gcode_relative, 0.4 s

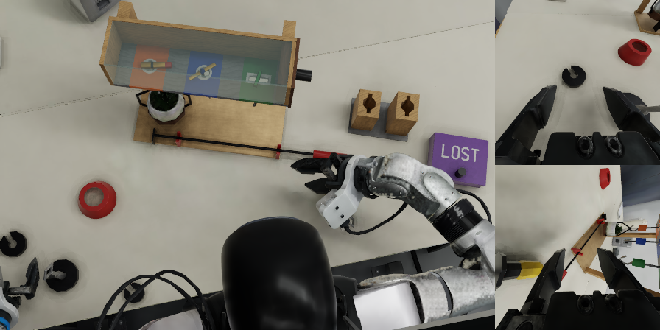R 238 -93 87, 32 71 -63, 50 44 75, 46. L 175 415 32, 80 -9 -59, -9 -100 2, 67. Camera -5 42 1085, 27 -4 -96, -16 -99 0

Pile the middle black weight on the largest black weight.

T1 G91 G1 X-4.8 Y-7.7 Z2.2 A-11.1 B-6.6 C10.5 S45.5
T2 G91 G1 X-0.3 Y0.0 Z-0.5 A0.0 B0.0 C0.0 S67.8
